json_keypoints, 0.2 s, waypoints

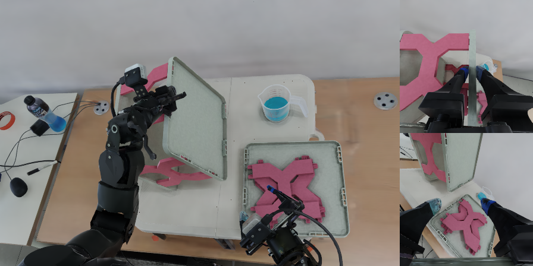R 238 -109 193, 80 55 -23, 59 -68 44, 81. L 461 101 318, 82 -12 -55, 9 -94 33, 14. Camera -3 -203 993, 44 27 -86, 14 -96 -23
{"right": {"points": [141.6, -175.2, 220.5, 208.2, -74.8, 171.0, 267.8, -143.4, 215.8]}, "left": {"points": [361.9, 115.2, 384.0, 462.4, 85.6, 323.1, 459.3, 117.2, 312.0]}}

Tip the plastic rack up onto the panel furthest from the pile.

{"right": {"points": [148.3, -160.5, 215.2, 214.0, -58.8, 169.9, 270.4, -118.3, 219.9]}, "left": {"points": [358.3, 148.1, 388.7, 459.5, 120.0, 329.8, 457.3, 137.8, 320.9]}}
